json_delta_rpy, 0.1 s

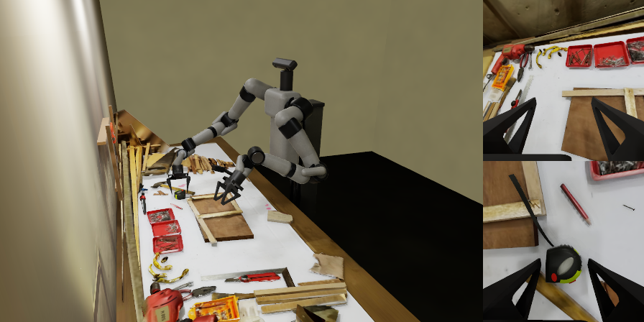R 536 -158 37, 6 40 -91, 98 -18 -1, 74. L 464 290 180, 73 18 -66, 2 -97 -25, 89. Base. Camera 866 1536 821, -35 -87 -34, -93 37 0

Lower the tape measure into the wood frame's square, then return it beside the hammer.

{"right": {"position": {"x": -0.3, "y": -0.3, "z": -4.2}, "rotation": {"roll": -0.1, "pitch": 0.1, "yaw": 0.0}, "grip": 0.84}}
